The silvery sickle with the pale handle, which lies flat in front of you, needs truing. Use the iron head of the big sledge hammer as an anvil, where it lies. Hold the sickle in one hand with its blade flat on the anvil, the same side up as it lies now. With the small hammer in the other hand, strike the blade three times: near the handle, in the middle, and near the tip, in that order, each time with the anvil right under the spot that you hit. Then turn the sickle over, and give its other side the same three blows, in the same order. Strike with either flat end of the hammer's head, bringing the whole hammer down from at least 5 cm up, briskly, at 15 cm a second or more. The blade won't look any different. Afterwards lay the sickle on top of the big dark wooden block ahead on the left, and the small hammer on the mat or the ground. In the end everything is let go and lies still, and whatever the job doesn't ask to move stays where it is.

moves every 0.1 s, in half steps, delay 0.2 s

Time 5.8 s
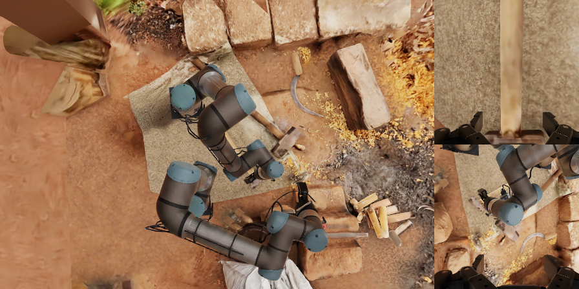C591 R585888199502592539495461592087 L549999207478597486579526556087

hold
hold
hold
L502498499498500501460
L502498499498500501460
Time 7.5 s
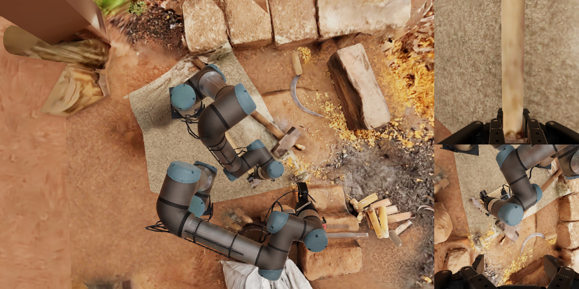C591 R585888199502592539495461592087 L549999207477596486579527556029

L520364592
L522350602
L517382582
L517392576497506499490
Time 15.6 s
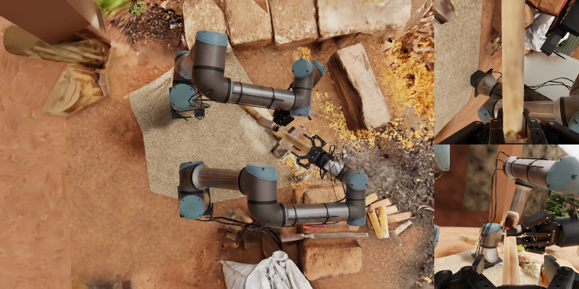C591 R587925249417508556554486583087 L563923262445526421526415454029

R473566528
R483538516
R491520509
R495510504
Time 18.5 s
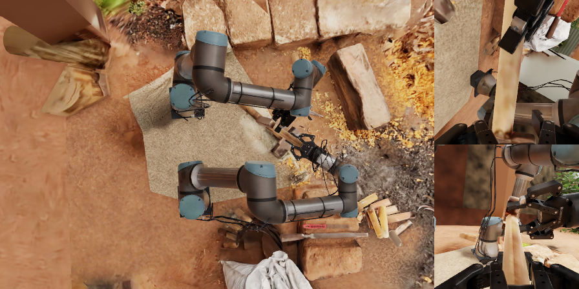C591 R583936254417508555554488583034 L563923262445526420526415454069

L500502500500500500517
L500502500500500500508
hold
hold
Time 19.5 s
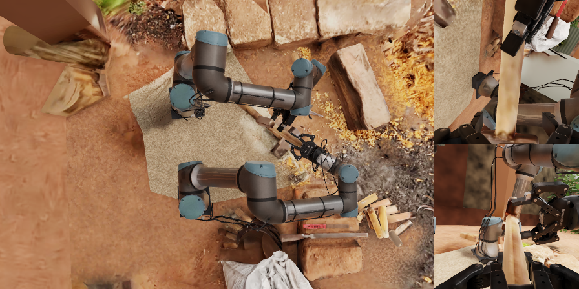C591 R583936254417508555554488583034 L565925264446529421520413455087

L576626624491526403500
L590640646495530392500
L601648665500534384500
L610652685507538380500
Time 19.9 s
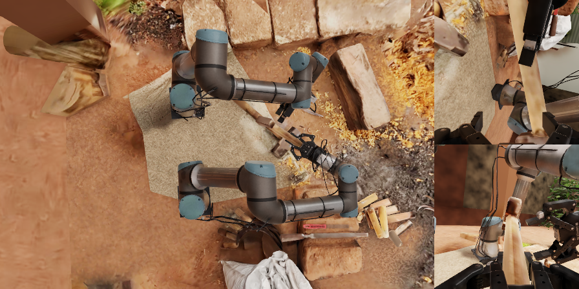C591 R583936254417508555554488583034 L572939277452544424484410459087

L587616647509530408500
L589612657513532408500
L590608670520534409500
L597610689525536405500
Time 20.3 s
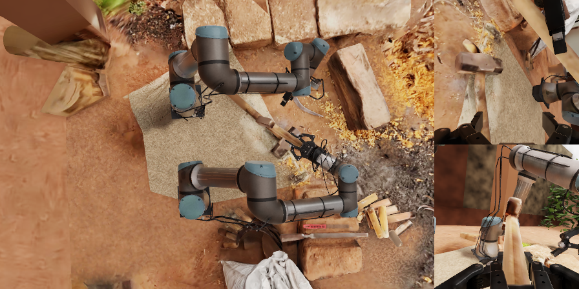C591 R583936254417508555554488583034 L584955296467564431441428462087

L599606703531538405500
L593594706536538409500
L583578697538534419500
L570562679538530433500
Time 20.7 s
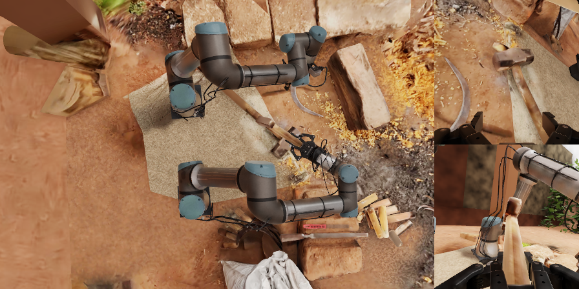C591 R583936254417508555554488583034 L595968318486580442414461468087

L555546651533524446500
L538532612527516462500
L522518573517510475500
L513510543509506487500
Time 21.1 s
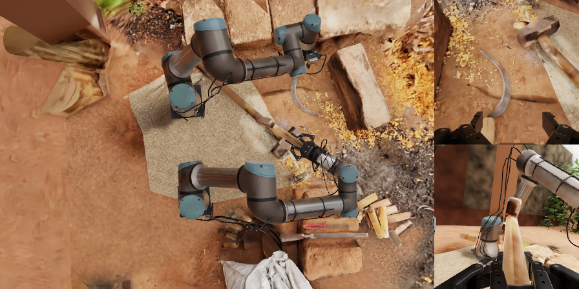C591 R583936254417508555554488583034 L604975339503589455404491475087

L506504524506504493500
L503502512
L501500506
L502500504
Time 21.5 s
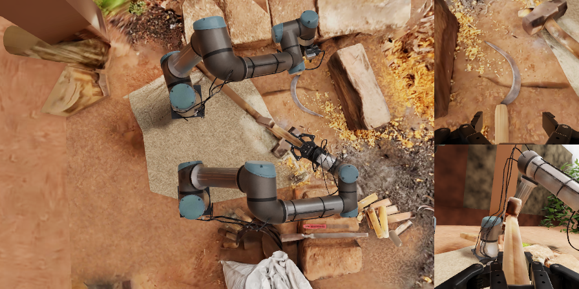C591 R583936254417508555554488583034 L605977343507591458403497478087

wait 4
L503510501
L510538502504498498500
L518578505509498496500
L523622507516496493500
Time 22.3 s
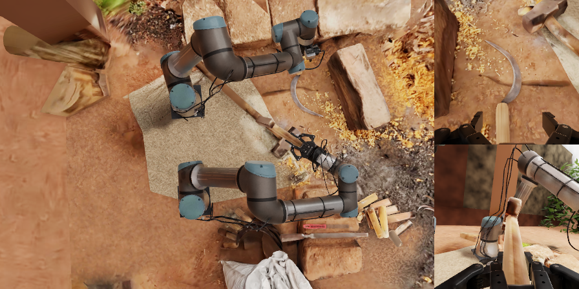C591 R583936254417508555554488583034 L605977344508591459402498478087

L522656505520494491500
L520674504523494487500
L512672503523494487500
L505652502521494488500
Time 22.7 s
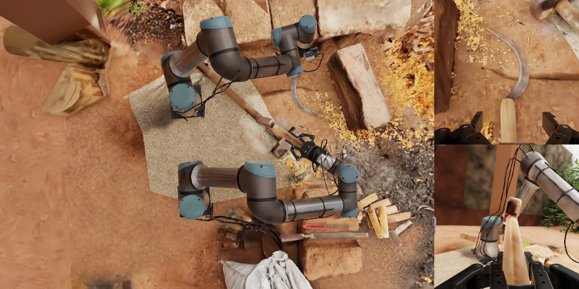C591 R583936254417508555554488583034 L608992345511593465403503476087

L500618500516494491500
L497578499510496493500
L497546499505498498500
L497524499
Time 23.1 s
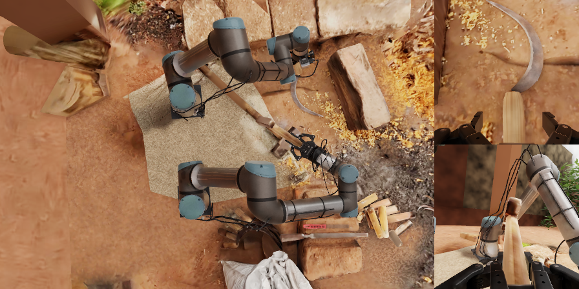C591 R583936254417508555554488583034 L610999346517595474404510474087

L497512497
L497508497
L497504497
L498504496
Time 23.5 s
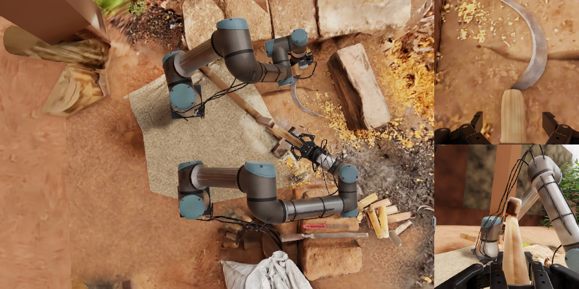C591 R583936254417508555554488583034 L609999346517595475404511474087

L499502498
hold
hold
hold
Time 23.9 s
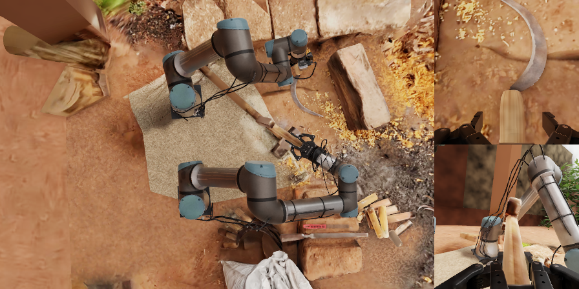C591 R583936254417508555554488583034 L609999345517595475404510474087

hold
L500498500500500500460
L500498500500500500460
L500498500500500500460
hold
L501498502499500498460
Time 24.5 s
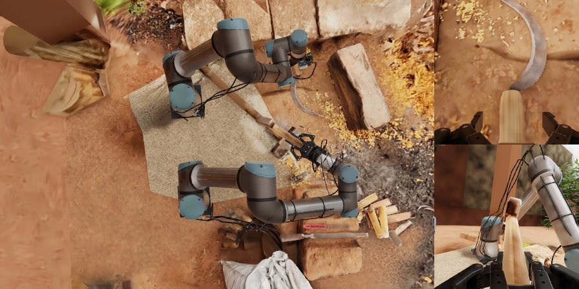C591 R583936254417508555554488583034 L609999345517595475404510474078

L501498502499500498460
L501496502499500498460
L501496502501500497460
L498484496497494497460
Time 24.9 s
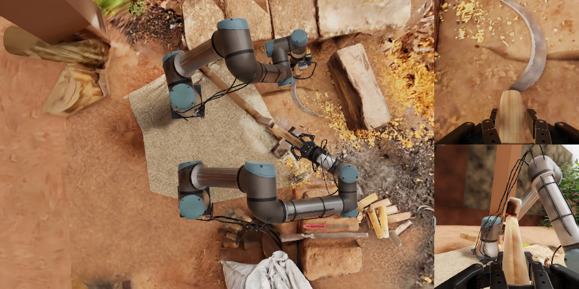C591 R583936254417508555554488583034 L609999345517595474404511474042

L497470493494490496463
L488446479486478489463
L481426467479468483463
L465406448474460477490
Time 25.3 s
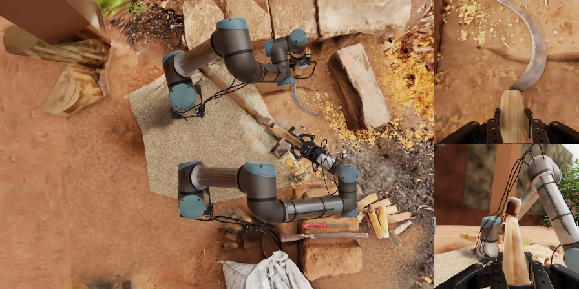C591 R583936254417508555554488583034 L609999345519594473405512472037

L453392431470454472490
L440382411467452471490
L429376396467452471490
L442404415475466478490
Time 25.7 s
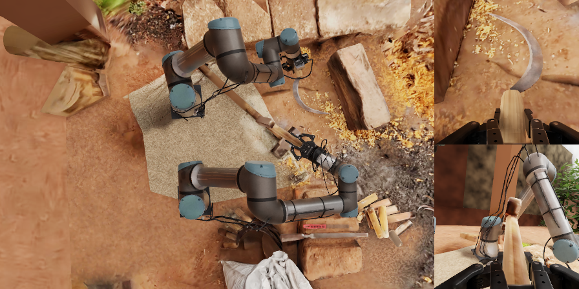C591 R583936254417508555554488583034 L605999339534589468413517454037

L434406407476468480490
L429406401478470481490
L444426420483476486490
L458448442487484491490
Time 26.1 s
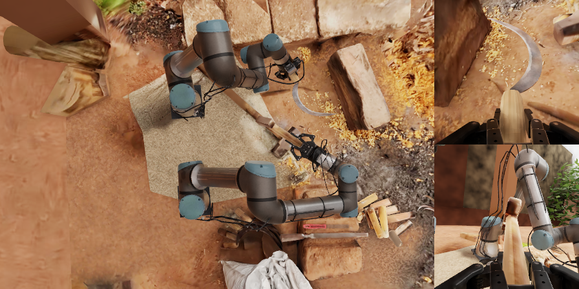C591 R583936254417508555554488583034 L597986327548581465423519439037

L476470467493490494490
L488486483497494497490
L496494491
L498498496
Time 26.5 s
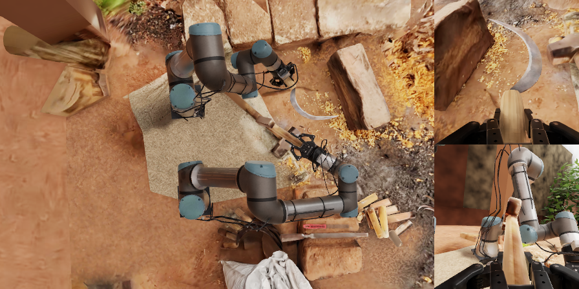C591 R583936254417508555554488583034 L592980321553577465428519433037

hold
hold
hold
hold
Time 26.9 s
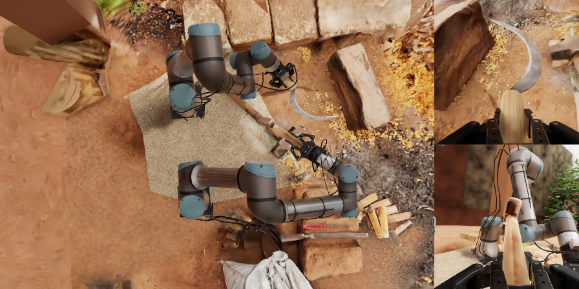C591 R583936254417508555554488583034 L592980320554577465429519432037

L502502490499500503490
L504508461494498507490
L506514421489496514490
L507520374484492518490
L502528334478488525490
L491534306478486530490
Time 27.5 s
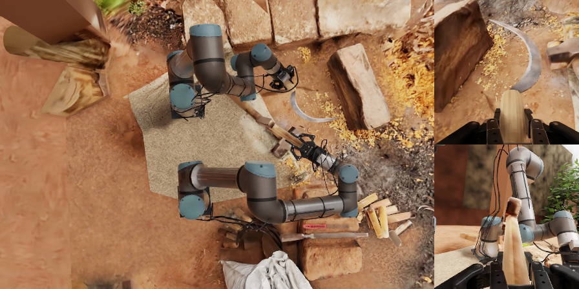C591 R583936254417508555554488583034 L592980314552577463429515431037

L482534295477484532490
L474532301479484531490
L469530325482486528490
L472522366488490521490
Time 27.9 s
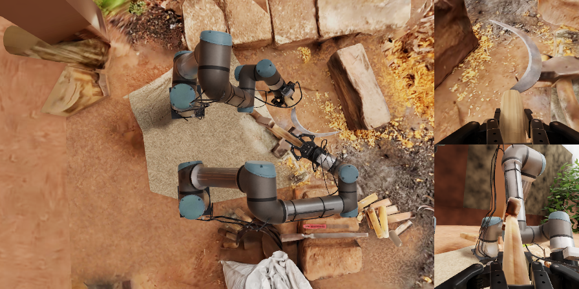C591 R583936254417508555554488583034 L592984291545580459433500426037

L479516411491492515490
L486510449495496509490
L493506475
L497504488
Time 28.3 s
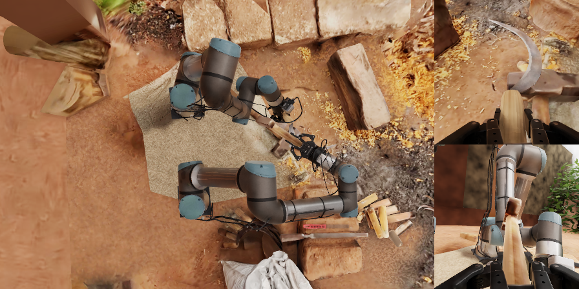C591 R583936254417508555554488583034 L589986276540581457436490424037

L498504495
L499504498
hold
hold
